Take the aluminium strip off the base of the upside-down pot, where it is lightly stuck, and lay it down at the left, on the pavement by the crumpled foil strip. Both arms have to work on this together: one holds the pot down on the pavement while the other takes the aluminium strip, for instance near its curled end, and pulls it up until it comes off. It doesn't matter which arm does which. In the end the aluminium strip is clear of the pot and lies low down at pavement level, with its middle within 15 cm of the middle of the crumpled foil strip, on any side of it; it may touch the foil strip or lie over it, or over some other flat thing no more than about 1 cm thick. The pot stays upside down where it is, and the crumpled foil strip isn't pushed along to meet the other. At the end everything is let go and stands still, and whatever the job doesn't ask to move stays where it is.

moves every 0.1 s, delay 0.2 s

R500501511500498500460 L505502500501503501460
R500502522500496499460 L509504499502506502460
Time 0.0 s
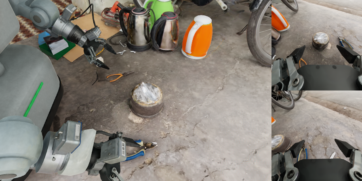C548 R506619291578561509511501401102e359559266 L479618398580557481480495402102e337540427

R501504539501493498460 L517506500503509502460
R501507549501491498460 L521508500503512503475e532516533
R501508557501489498460e516508497 L525510502504514504487e540517539
R501509560501488498460e519509497 L526512501505515504495
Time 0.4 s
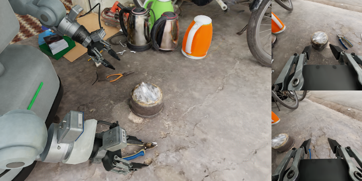C548 R507621308579559518522501402040e363561266 L485622397573562471465497406051e347545436

R501511560501488498467 L526513499504515504500
R500512561501488498481 L525515499504516505500
R500514561501488498495 L524517501505515504500
R500515560501488498500 L523518501505515504500
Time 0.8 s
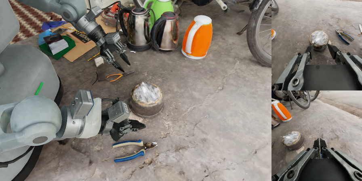C548 R508624329577556530536501407000e369564267 L494627396562568460447499415048e363549449

R500518559501488498500 L520521500504515505500e553502526
R500519558501488498500 L521521502505515505500
R500524557500489499500e534511509 L518523502505516505500
R500527556500489499500e537511509 L517524501504515505500
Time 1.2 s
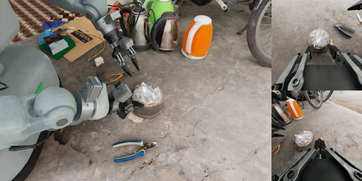C548 R508630354572553544552501414000e379569272 L502634395547574452429499429048e383552458

R500527547500489498500 L514523503504513504500
R499528537500491498500 L511520503504511503500
R499526525499495500500 L507516503503507502500
R499522519499497501500e520503506 L505512502501503501500
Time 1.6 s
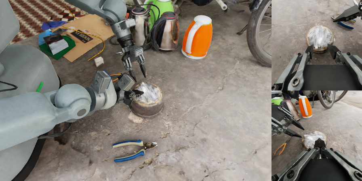C548 R509639373567550554563500422000e391573276 L507643395533579448417498445048e399552461

R500514511e517501499 L502509500
R500510505 L501506499
R499506501 L501502499
R499502501
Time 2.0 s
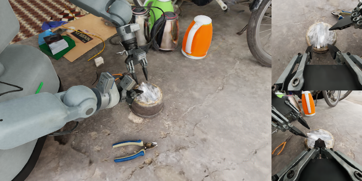C548 R509646378565551556565500424000e397574279 L509646396531580448415498447048e404553460

hold
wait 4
R499503501
R498507501
R497511500
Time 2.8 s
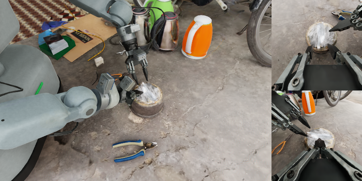C548 R508646379565551556565500424000e397574279 L509646395531580448415498447048e404553460

R498509499e506499496
R498506499e506499495
R499505498
R498505498
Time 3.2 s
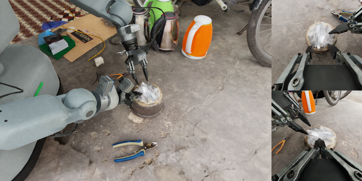C548 R508649379565551556565500424000e398574279 L509646395531580448415498447048e404553460

R499504498
R499503499
R499504499
R499504499
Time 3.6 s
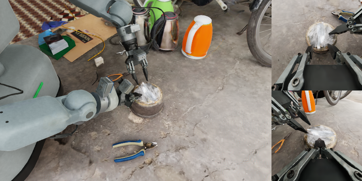C548 R507651379565551556565500424000e399574279 L509646395531580448415498447048e404553460

R498506499
R498508498
R497509498
R496510497
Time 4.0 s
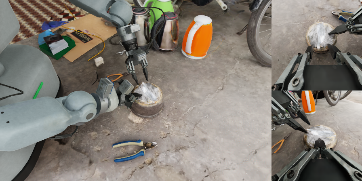C548 R508651379566550556565500424000e399574279 L509646395531580448415498447048e404553460

R495512496
R494513496
R494514495
R493514495
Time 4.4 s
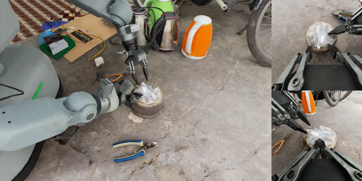C548 R508651379566549557565500424000e399574280 L509646395531580448415498447048e404553460

R493514494
R493515494 L499503500
R493515494 L498506500500499500500
R493515494498500502500 L498506501
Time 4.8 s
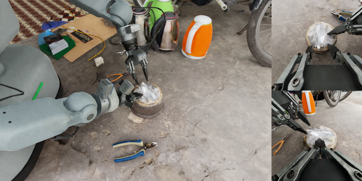C548 R508651380567548557565500424000e400574280 L509647395531580448415498447048e404553460

R493515494498500502500 L496506501
R492516494497500503500 L497507501501499501500
R492516494497500503500 L497506501
R492516494497500503500 L498505500
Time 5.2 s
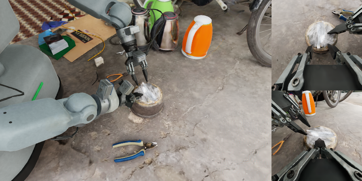C548 R508651380567547557565500424000e400574280 L508649395531580449416498446048e404554459

R492516493497500503500 L499504501
R492516493497499503500 L499504501
R492517493497499503500 L500504501
R491517493497500503500 L500505501
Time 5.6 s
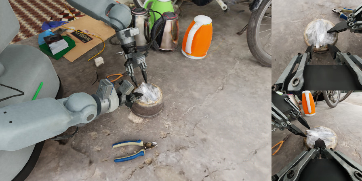C548 R509651380567547557565500424000e400574280 L508650395531580449416498446048e404554459

R491517493497500503500 L500504500
R491517493497500504500 L500500500
R491517493497500504500 L500500500
R491517493497500504500
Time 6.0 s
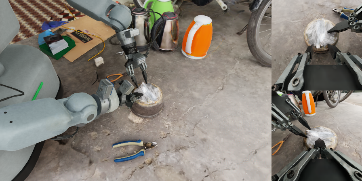C548 R509651380567547557565500424000e400574280 L508651395531580449416498446048e404555459

R491517493497500503500
R491516493497500503500 L500500500500500500460
R491516493497500504500 L500500500500500500460
R491517493497500504500 L500501501500500500463
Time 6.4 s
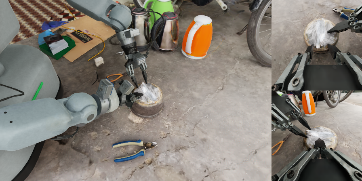C548 R509651380567547557565499424000e400574280 L509651395531580449416498446033e404555458

R491517493498500504500 L499501500500500500473
R491517493498500503500 L499501500500500500473
R491517493497500503500 L499501500500500500473
R491517493497500503500 L499498500
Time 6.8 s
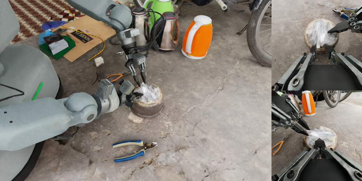C548 R509651380567547557565500424000e400574280 L509651395531580449416498446028e404555459

R491517493497500504500 L499496500
R491517493497500504500 L499493500
R491517492497500504500 L499491500
R491517492497500503500 L500488500
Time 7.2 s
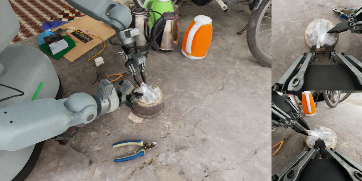C548 R509651380567547557565500424000e400574280 L508649395531580449416498446028e404554459

R491517492497500503500 L500487500
R491517492497500504500 L502483501
R491517492497500504500 L501482501
R491517492497500504500 L502488501
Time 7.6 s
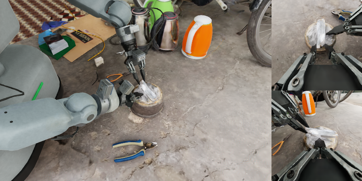C548 R509651380567547557565500424000e400574280 L508644395531580449416498446028e403553461

R491517492497500503500 L501495501
R491517492497500503500
R491517492497500503500
R491517492497500504500 L501499501
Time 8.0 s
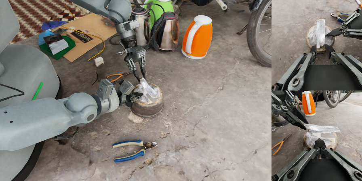C548 R509651380567547557565500424000e400574280 L508642395531580449416498446028e403552461

R491517492497500504500 L501499501
R491517492497499504500
R491517492497499503500
R491517492497500503500
R491509491497500503500 L496495510500497500490
R491501490497500503500 L492491519500493500490
R492488482497500503500 L486491534500489500490
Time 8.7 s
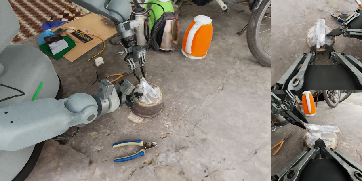C548 R508651379566549557565500424000e399574278 L507641398533580450418498443028e399550463

R495475478 L481491541500487500490
R499467473501500499540e492489465 L477496551501485500490
R497467469501500499540e492487462 L476498553500483500490
R495477467500500500540 L474503556500483500490
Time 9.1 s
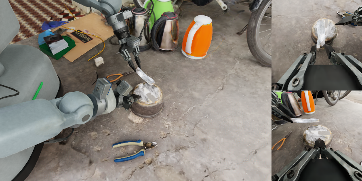C548 R506642369565551556565500424017e395571269 L500638416542580457431498428028e386544466

R496480473501500500532 L475506556500483500490e463480502
R498487477500500500520 L475511556500482500490e467484498
R498491481499500500510 L474515556501483500490
R498494488 L474522554501483501490
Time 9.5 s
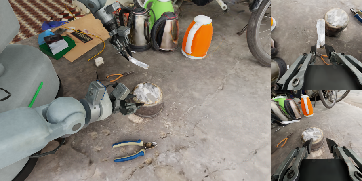C548 R504636360565551556565500424056e393567259 L491640436551579467448498414028e373538466

R499497492 L475526554500482501490
R499499496 L478532550500482500490
R500500498 L478539548500482501490
L483541535500487501490
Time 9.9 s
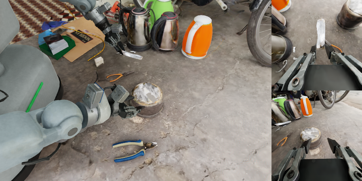C548 R504635356565551556565499424059e392565256 L482649457558579481471498404028e364539462

L490539527501493500490
L494534514
L495530508
L498521503
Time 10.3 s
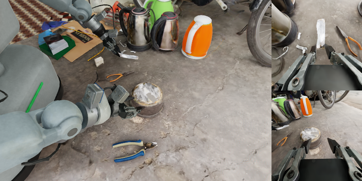C548 R504635356565551556565499424059e392565256 L476664468559580488483498401028e365544456

L499516501
L500510499
L500506498
L501502498
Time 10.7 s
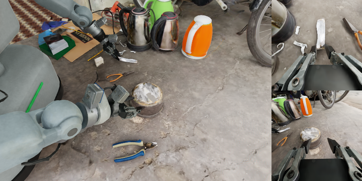C548 R504635356565551556565500424059e392565256 L476671470559580489483498401028e367547455

L501501497
L501501498
L501501498
hold
hold
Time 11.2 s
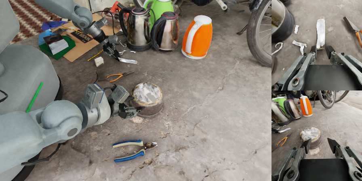C548 R504635356565551556565500424059e392565256 L476671469559580488483498401028e368548455

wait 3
L500500499500500500518
L500500500500500500518
L500500500500500500515
L500500500500500500505
hold
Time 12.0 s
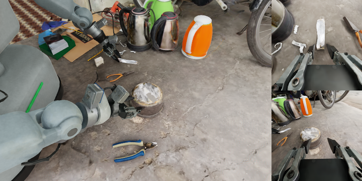C548 R504635356565551556565500424059e392565256 L476671469559580488483498401044e368548455

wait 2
L500491500500500500510
L500482500500500500510
L499468503500500500507
L497458503
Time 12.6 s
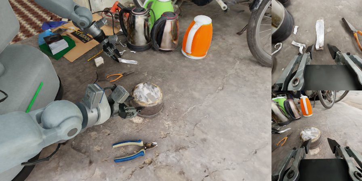C548 R504635356565551556565500424059e392565256 L476668469559580488483498401053e366546456

L495454502
L493455501
L492463501
L492469502
